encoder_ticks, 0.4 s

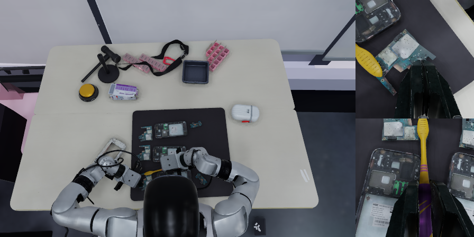R joints -45 -35 51 -27 11 52 50, 198 30 31, -8 64 -76, 98 20 7, 12. L joints -29 76 -50 -6 -18 -23 -69, 144 133 17, -35 -58 -74, -85 53 -2, 0. Camera -1 -19 989, 38 0 -92, -5 -100 -2
1537,1646,2631,1742,2169,2645,2617,12,1716,2908,1474,1976,1846,1786,1267,0

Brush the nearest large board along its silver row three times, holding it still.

1495,1640,2584,1689,2199,2724,2646,0,1709,2934,1480,1944,1819,1828,1260,0
